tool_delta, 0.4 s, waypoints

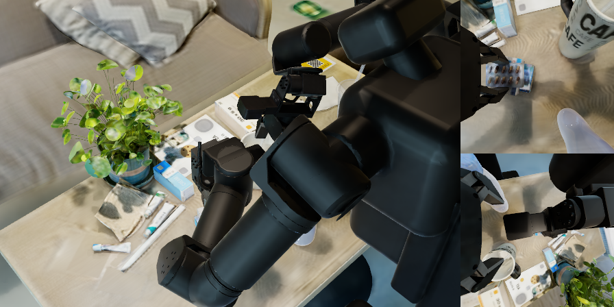R 86 983 946, -32 94 -12, -36 0 93, 107. L -33 1101 872, 0 100 1, 52 1 -85, 54. Camera 1164, 0 71 70, 100 0 0

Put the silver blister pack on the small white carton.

R500500500 L499499505499499500516
